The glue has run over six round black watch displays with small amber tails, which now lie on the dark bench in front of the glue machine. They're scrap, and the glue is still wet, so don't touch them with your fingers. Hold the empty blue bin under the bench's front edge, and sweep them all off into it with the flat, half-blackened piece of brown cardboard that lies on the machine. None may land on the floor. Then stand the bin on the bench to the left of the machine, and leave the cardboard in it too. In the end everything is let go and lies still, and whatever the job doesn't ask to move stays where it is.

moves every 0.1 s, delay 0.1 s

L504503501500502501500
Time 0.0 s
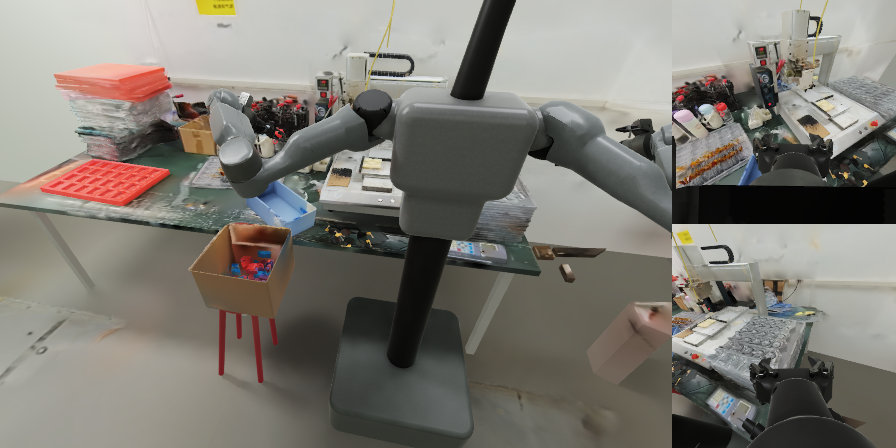C538 R697626493482559579598503520090e667588353 L451625540552560561577500436090e446593415

L508505502501504503500
L518512504501509506487
L526516505501512508487e493484506
L537522507501517511476e491481511
L544528506501520514482
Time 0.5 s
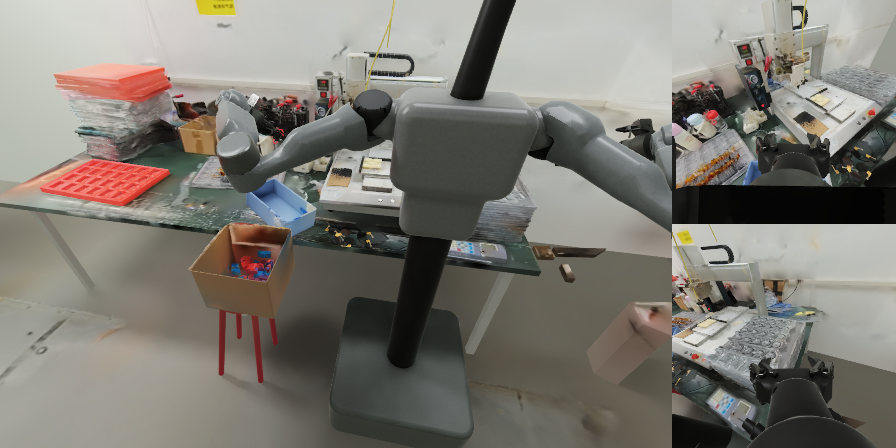C538 R697626493482559579598503520090e667588353 L459630542553564555567508426077e445590418

L549530508502522515473
L550530508502523515480
L551530508502523515472
L551530507502523515480
L550530507502523515472
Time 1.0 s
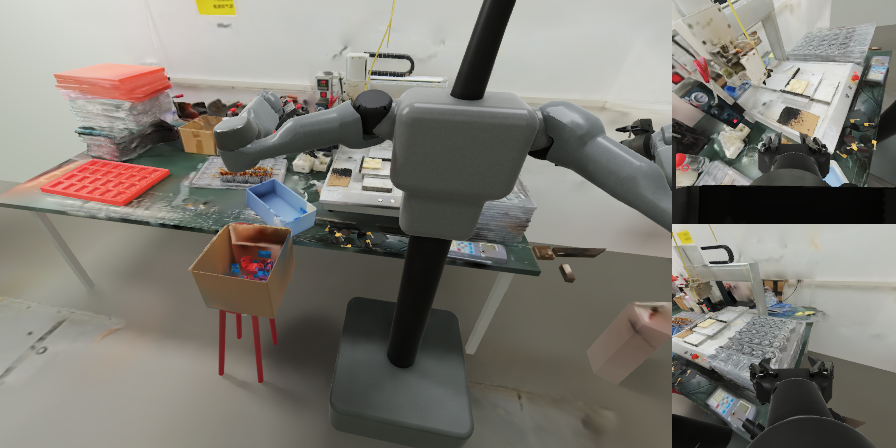C538 R697626493482559579598503520090e667588353 L482645547552577538529526408040e439583432

L549530507502523515480
L546530506502521513479
L543529505501519511488
L536527504501515509486
L532524504501512508492
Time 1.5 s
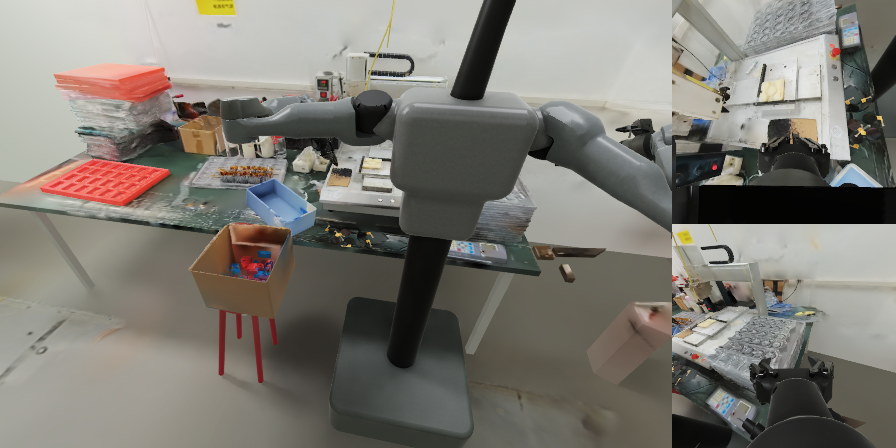C538 R697626493482559579598503520090e667588353 L502658552544586525491532406008e436577453

L523521501500508506500
L518516501500505503500
L509511500
L505508500500502501500
L502504501
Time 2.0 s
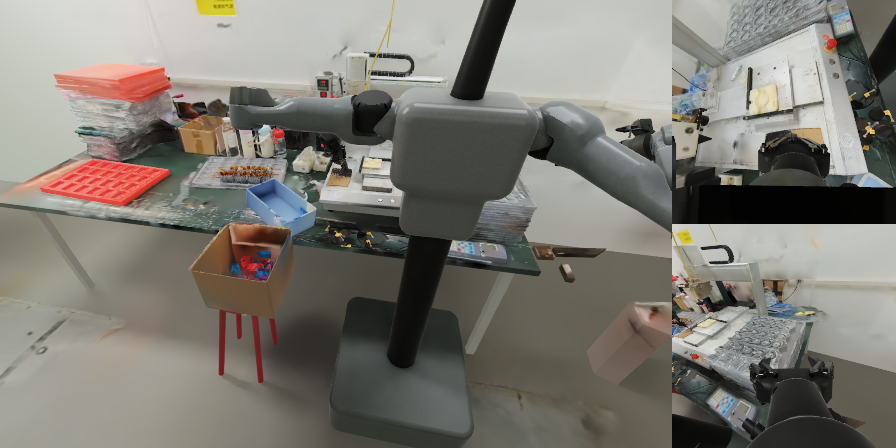C538 R697626493482559579598503520090e667588353 L514667553539590520476532408000e438573468

hold
hold
hold
L501502499
L503503499
L505504498
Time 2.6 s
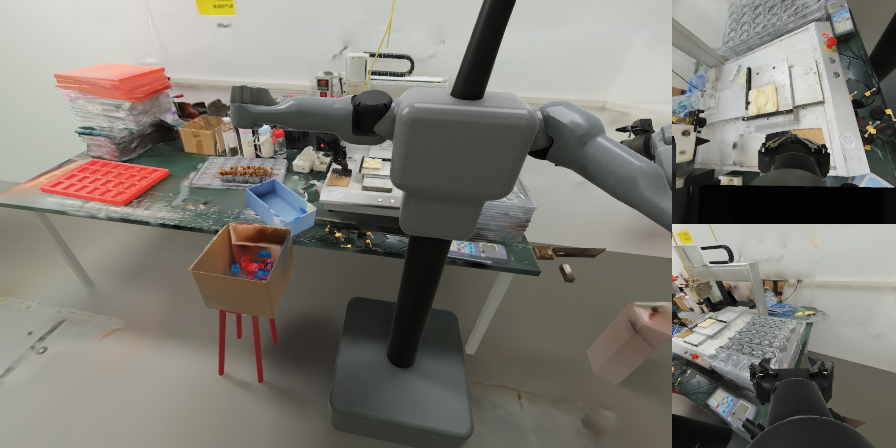C538 R697626493482559579598503520090e667588353 L514668553539590520475532408000e438573469

L506503498
L506503497
L506503498
L506503497
L506503497
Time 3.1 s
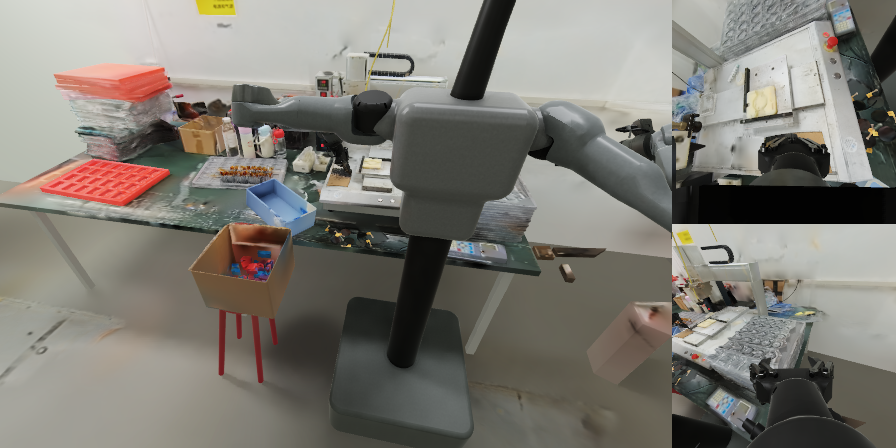C538 R697626493482559579598503520090e667588353 L516669553539590521475532409000e439573471

L506503497500500501500
L506503498
L506503498
L503504498
L501505498
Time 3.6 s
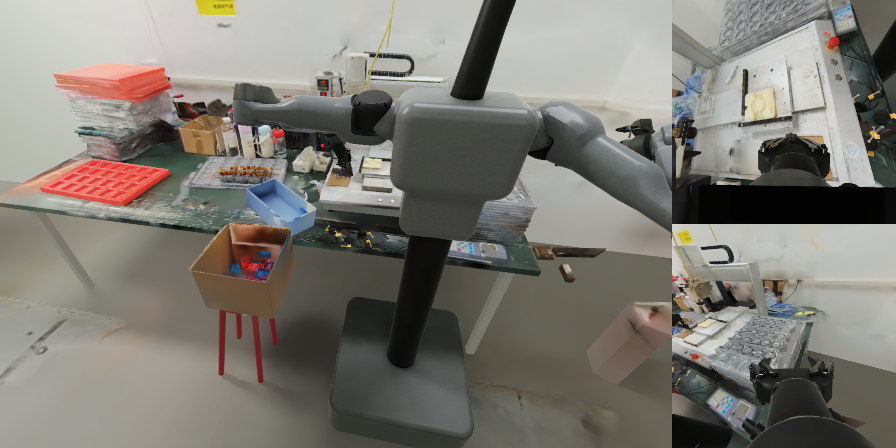C538 R697626493482559579598503520090e667588353 L519671552538590521475532409000e439573473

L501506499
L500504499
L500504499
L500505500
L500506500
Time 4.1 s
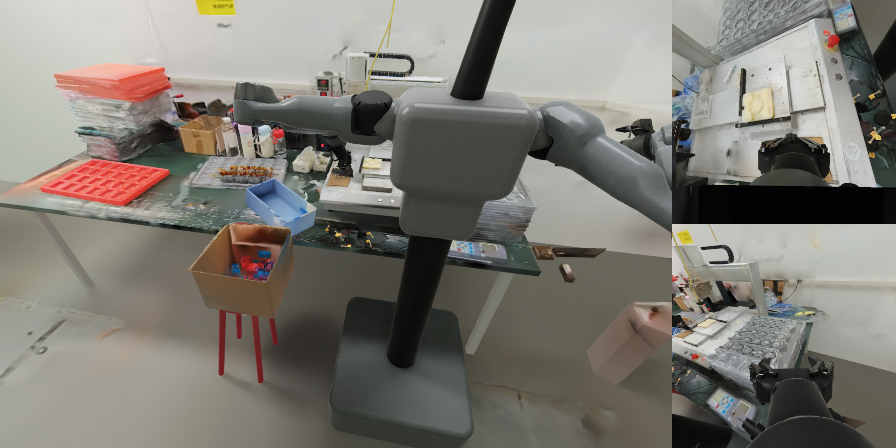C538 R697626493482559579598503520090e667588353 L519673552538590521475532409000e440573473

L499506500
L499505500
L499505499
L500504500
L500506499
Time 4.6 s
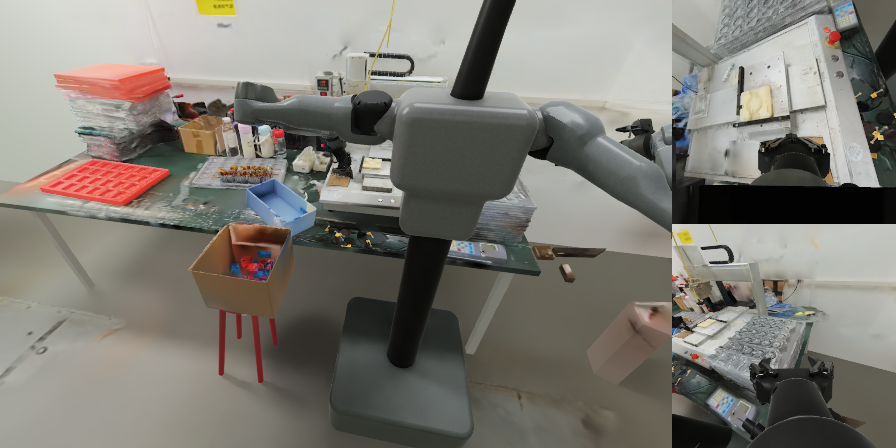C538 R697626493482559579598503520090e667588353 L519675553538590521475532409000e440573474

L500500500
L500500500500500500500
L500500500
hold
hold
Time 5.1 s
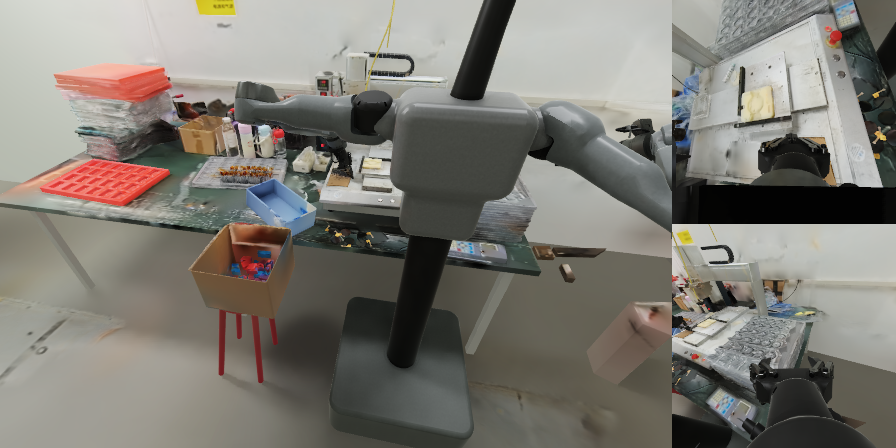C538 R697626493482559579598503520090e667588353 L520675553539590522475533409000e440573475

hold
R496500504500498500500 L498500500
R491500508500497500500 L495500500
R481499517500493501500e520478507 L490500502
R472498525501490502500e529472512 L486500503
R460502530499486502492 L483500504
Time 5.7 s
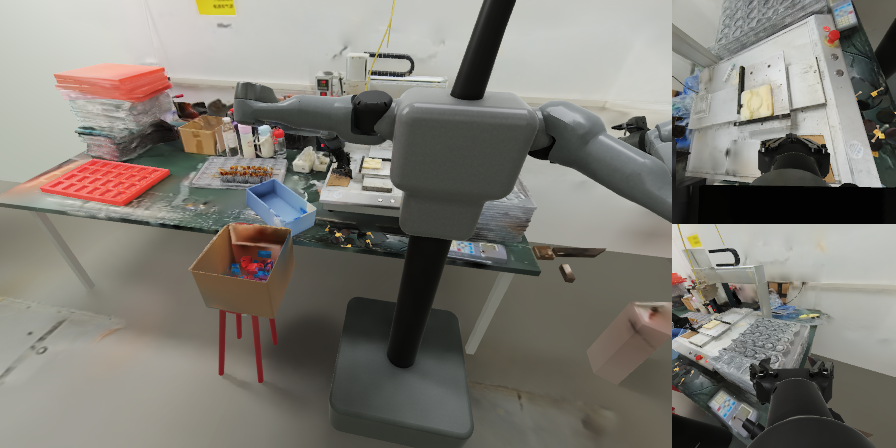C538 R693625498477558578597503526090e672584356 L518675553539590521474533409000e440573473

R452502535500484503492 L482500505
R444503537500484505490 L482500505
R442503536500485506494e544485539 L481501505499499501500
R438505532500486508492e541482541 L481501504
R436510526499486510495 L480501504
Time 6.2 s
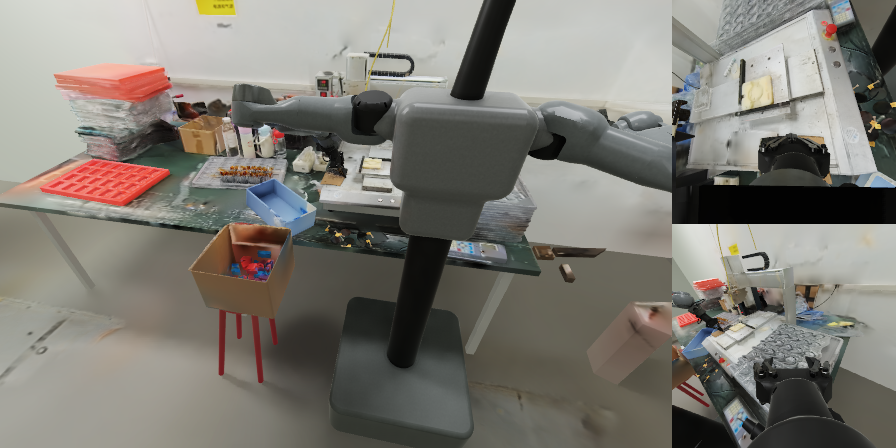C538 R669625515455554571587510548078e691579370 L511675555539590520474532409000e439573470

R434511522498488512493 L484501503
R435511520498489512495 L486502503
R432510516497490514492 L490501502
R431511513496492515495 L492500501
R431512509495493516493 L494491500
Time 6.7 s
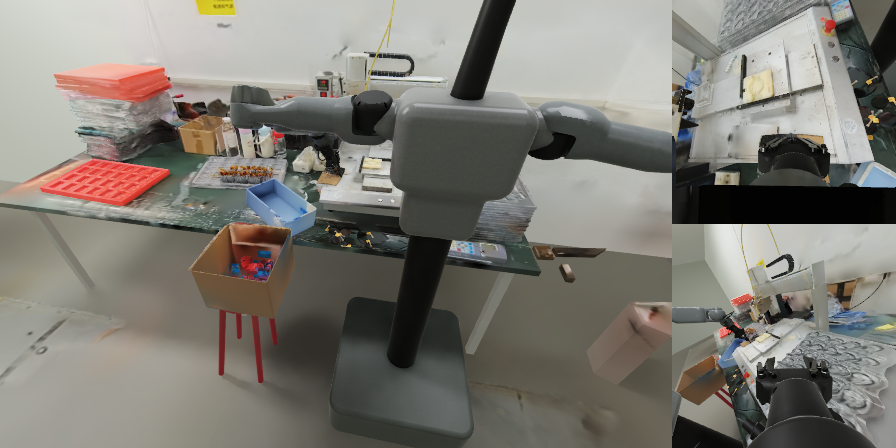C538 R637629526433542561574530561068e707575392 L507674556539590520474532409000e438573468

R430512505494493517495 L496483500
R430513501492495517492 L495476498505502499514
R430513499491496518494 L490474494509504498508
R429513494489497519492 L479480486512506497515
R429514492487498519495 L474483484516509497510
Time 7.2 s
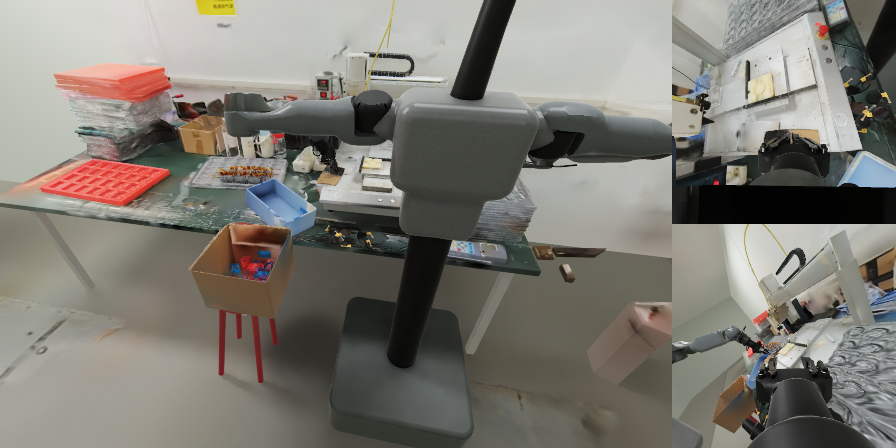C538 R605632531419523554556557560058e715574422 L502666553541588526471539413008e437576456

R428513489485499520492 L469487481518508497520
R427513487484500521494 L470487481518508497515
R428513483481501521491 L469488481517509497521
R428513481479502522494 L468488482517508497514
R431509480478503521492 L469496486516507497514
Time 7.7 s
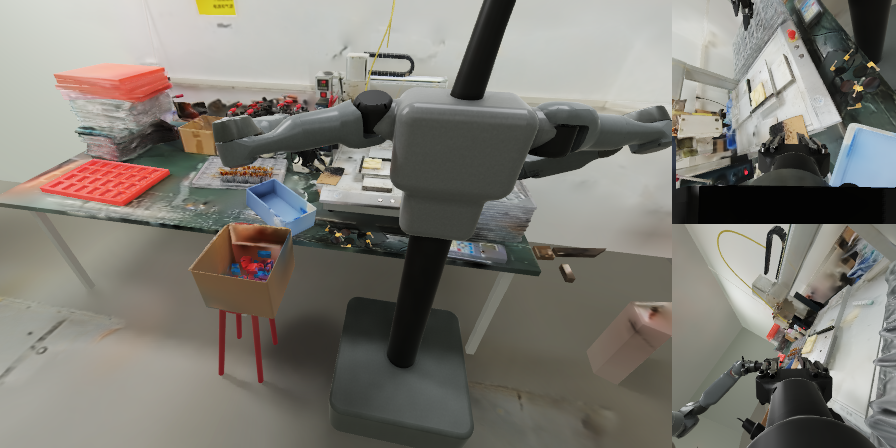C538 R573636529417506555532587538046e710584455 L487659544552574544461566436033e440580426

R432509478477502521494 L473503488515506498508
R443505480479502518493 L477511491513505498505e498477497
R452505482482502515500 L479517492511505498500e492468510
R468502488488502510500e480539502 L484519492506505499500
R478501491492501506500e487530495 L487515494503502499500
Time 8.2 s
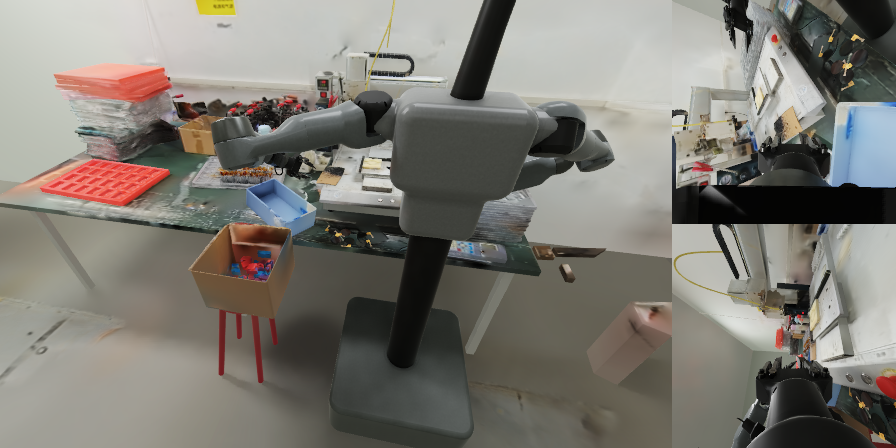C538 R547640522420501559504600504037e697606472 L476661539560559554457581460043e443577418

R491500496496500503500 L494505499e497494506
R496499498 L498501500e497491506
hold
hold
L500499502
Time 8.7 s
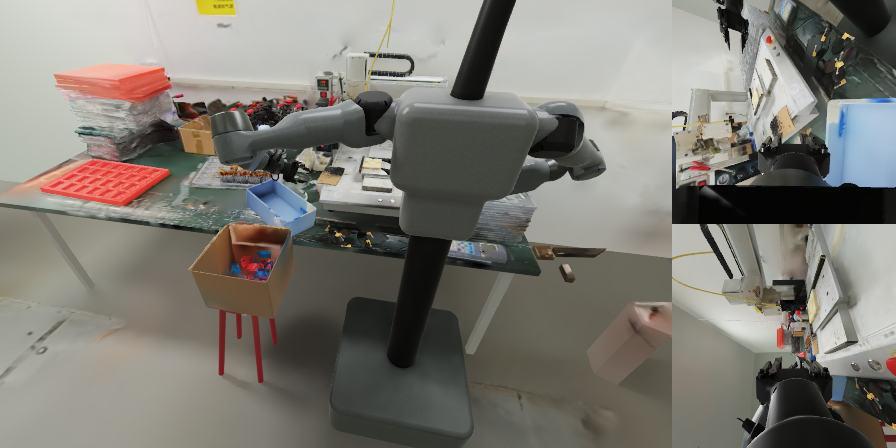C538 R543640520420501559501600499037e694613471 L473664538561557554457582462043e442575420

L500499502
hold
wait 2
L500501500501500499500
L500502500502500498500
L500507498504500496500e495491512
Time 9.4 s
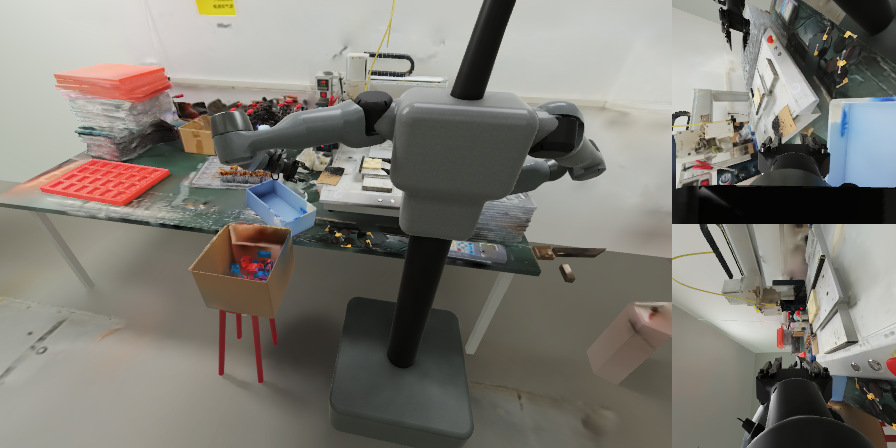C538 R543640521420501559501600499037e694613471 L473664539562556555458583463043e441576421

L500509499507500493500e493489519
L499516494506500492500
L497516494507499491500
L498515496508499490500e493502529
L498515497508499491500e492501537
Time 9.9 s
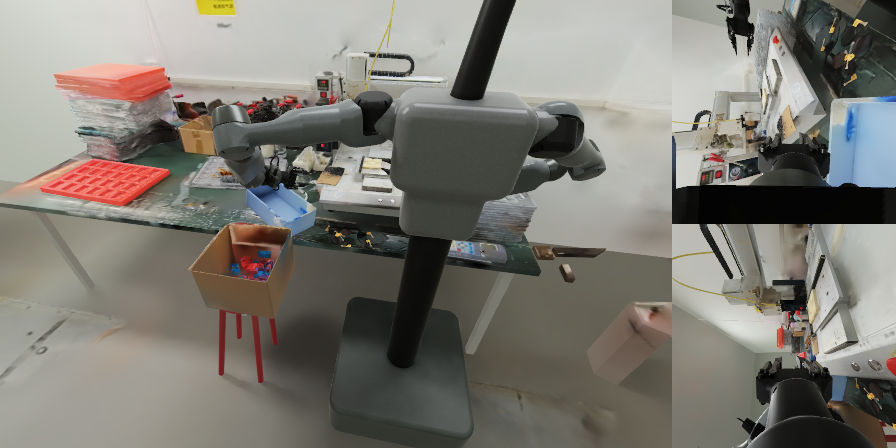C538 R543640521420501559501600499037e694613471 L474667539569537562472593476043e439575429

L500516496506500492500
L502514498506500492500
L507510505505500494500
L511508508504500495500
L514503511504500495500
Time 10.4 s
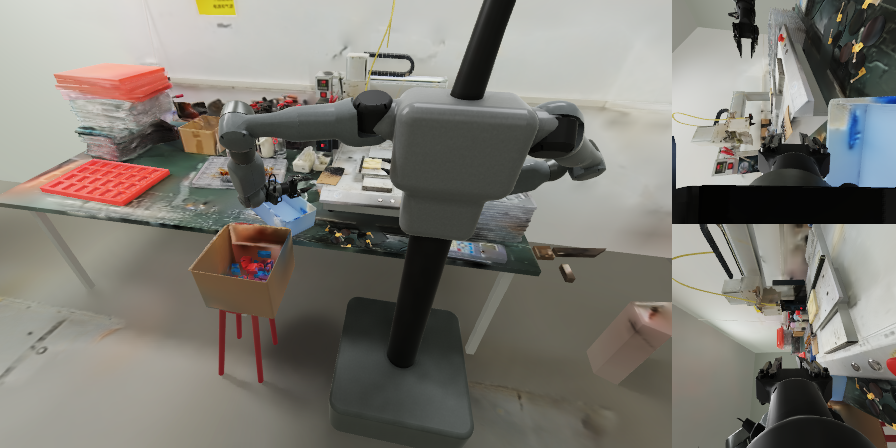C538 R543640521420501559501600499037e694613471 L476672540572519567486598487043e437578446

L515503512503500496500
L515502513502500497500
L515502512
L513501510
L512500508
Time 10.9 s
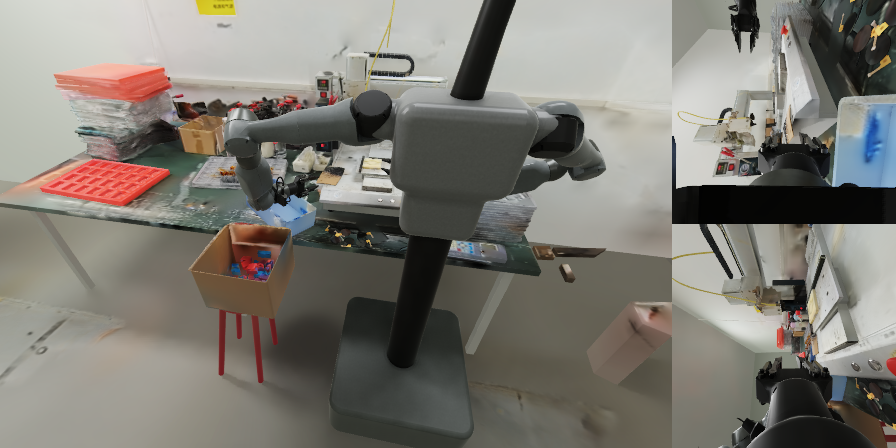C538 R543640521420501559501600499037e694613471 L483673547572513568490599491043e437584450

L509500505
L507500503
L504501500501501499460
L503500499501501499460
L500501499500500500468
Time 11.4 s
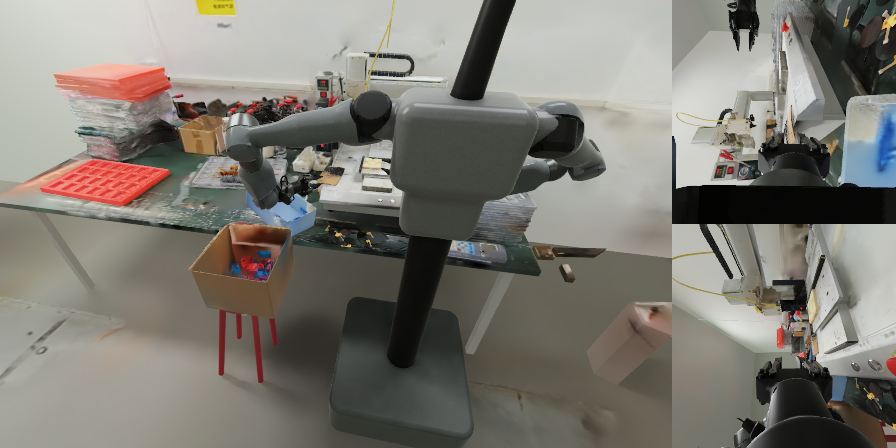C538 R543640521420501559501600499037e694613471 L486673549573512567491599492023e438587450

L500500499500500500487
L500503498499500501494
L500503498499500500494
L500503498499500500494
L500503498
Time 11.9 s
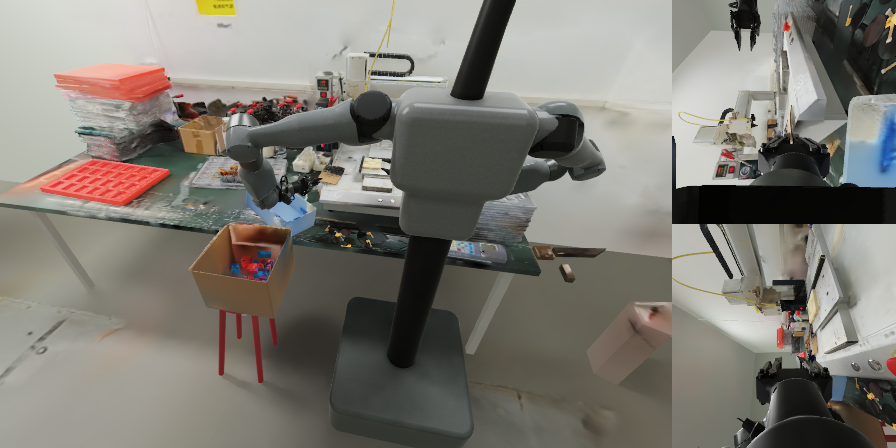C538 R543640521420501559501600499037e694613471 L486672549573511568492599492007e438587449

L500503498
L500502498
L500502498
L500502498
L500502498
L500502498
L500502499
L501500498
L502497497500499500494
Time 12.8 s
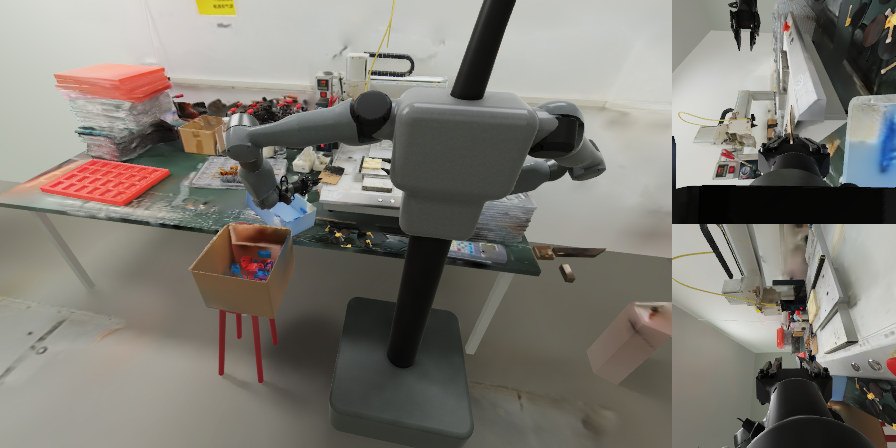C538 R543640521420501559501600499037e694613470 L486672549573512568491599492007e438586449

L504490495500497500494
Re501507492 L507483494500496499494
R500500501e500508491 L514475492501493499494
R501502502 L518469489502489498500
R496501504 L525459488504484496500
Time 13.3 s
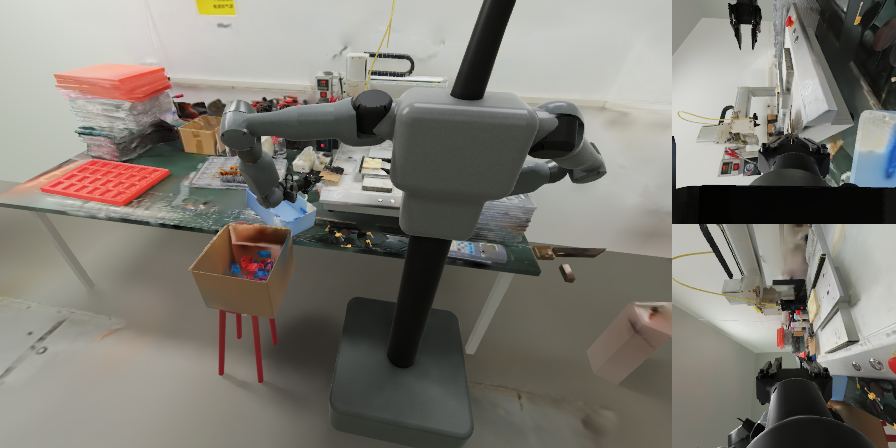C538 R543640521419501559500600499037e694614469 L487668547567514573489599491005e437578449

R492500507 L529454489506481495500
R486498511 L536452487507478494496
R482497515e485516505 L537452486507476495496
R478496518e482519506 L536458487505479494496
R477496518 L531463490505483495496
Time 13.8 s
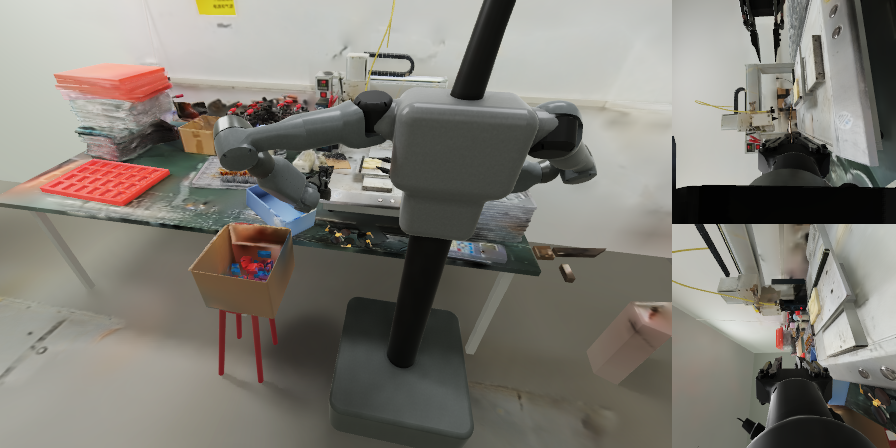C538 R538640526420502560501600499037e690617472 L500650539532506595495600496004e442579420

R480497516501500501500 L522473494504489496496
R482497513 L516480496503493496496e514520478
R488498509 L507488500503497498496e514516477
R491497506e492511497 L502491502503499499496
R496498504e496509494 L500494502
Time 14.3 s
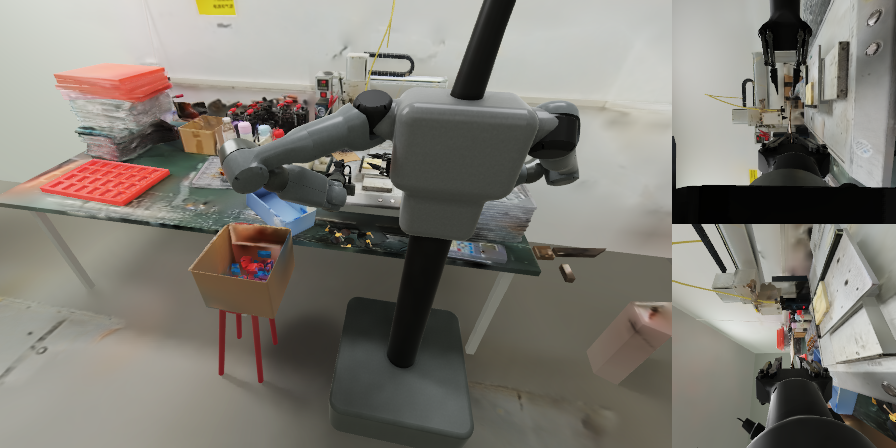C538 R530640532420501560500600500037e683622477 L507642536517502598499600498004e448587410

R499499502 L500494502e503503495
L500494502e503503495
L500493502
L501495501
L501497501
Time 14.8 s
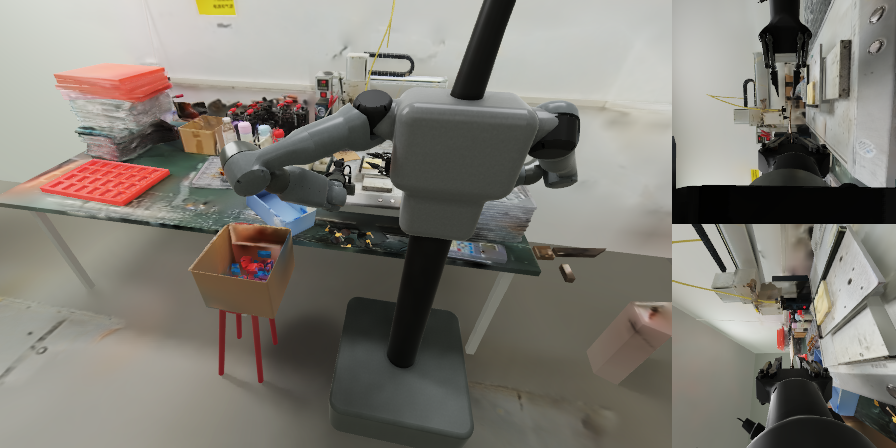C538 R529639533420500560500600500037e682623476 L507641536517501599499600499004e449588408

hold
hold
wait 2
R497500502
R494500504
R486500508
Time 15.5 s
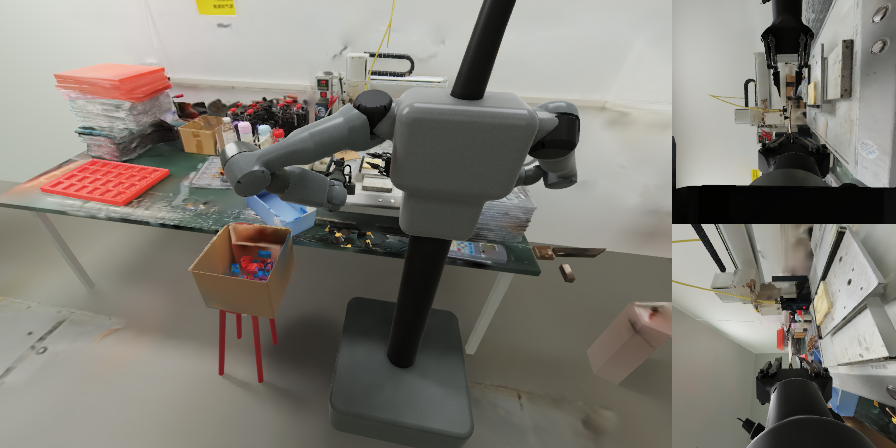C538 R529640533420501560501600500037e681624476 L507641536517500599499600500004e449588408

R481500511
R477499514e478513508
R475498515e476513508
R477498513
R480498511
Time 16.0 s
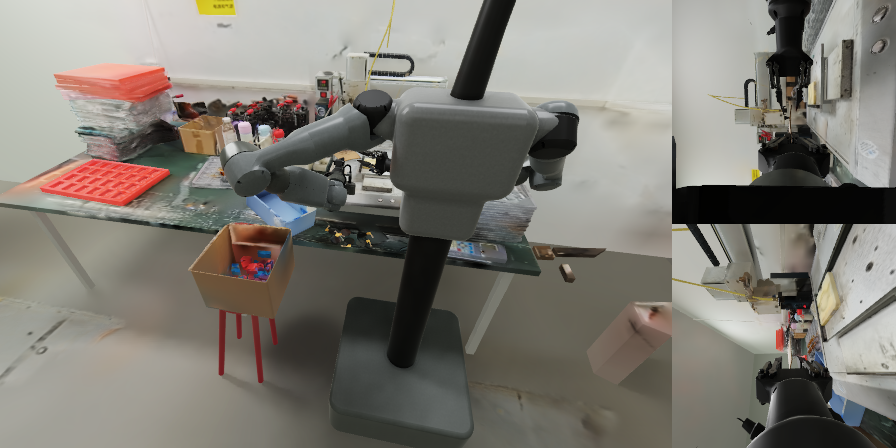C538 R521640539420501560501600500037e674628479 L507641536517500599499600500004e449588408

R486498507
R491497504
R495497502500500500464
R497498501500500500464e497504498
R499498501500500500475e498504497
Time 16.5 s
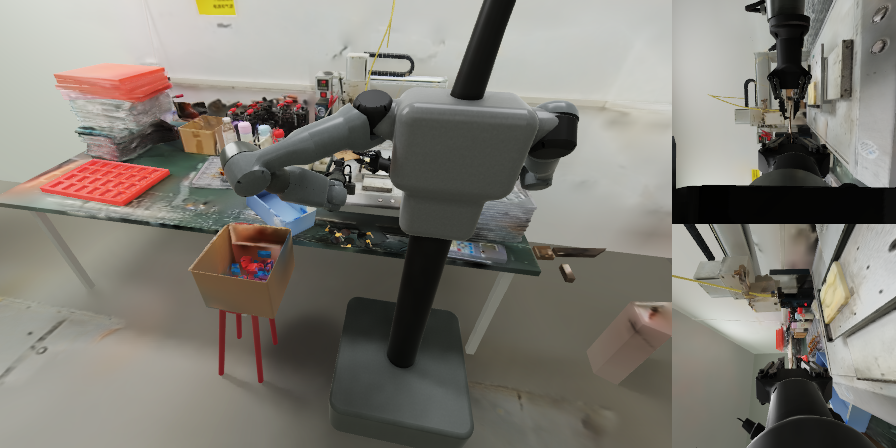C538 R516641542420501560501600499016e668630482 L508641536517500599499600500005e449588408

R499497499500500501494 L499502500
R499497499500500501494 L499502499
R499497499500500501494 L499502499
R499497499 L499502500
R499498499 L499502500
R499498499
R499497499
R499497500
R499498500
R499498500
R499498500
L499501500499500500530
L500501500499500500530
L500501500499500499524
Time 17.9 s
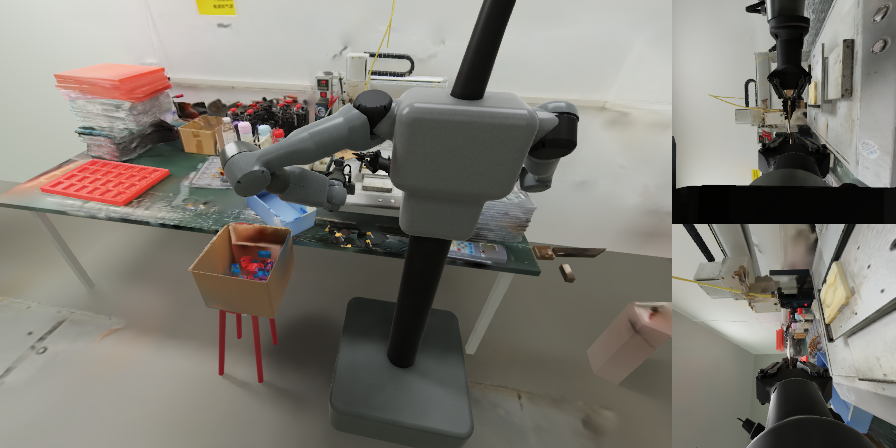C538 R515640543420501560500600499007e668631481 L507640536517500599499600500009e449588408

R501504500 L501498500501500499508
R502505501 L501497500
R502505501
R502504501
R502503501
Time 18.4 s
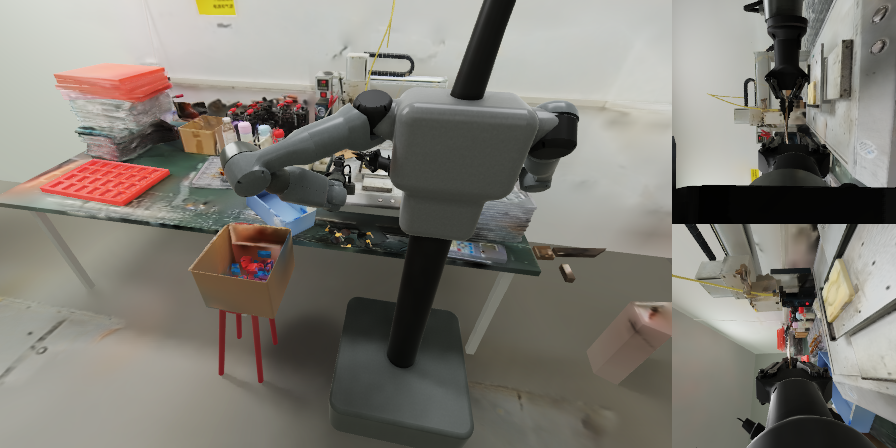C538 R515639542420500560500600499007e668631481 L507641536517500599500600500032e449588408

R501502501 L500499496
L499499493
L497501485
L496501478499500501500e514486474
L489505476494502503500e513471473
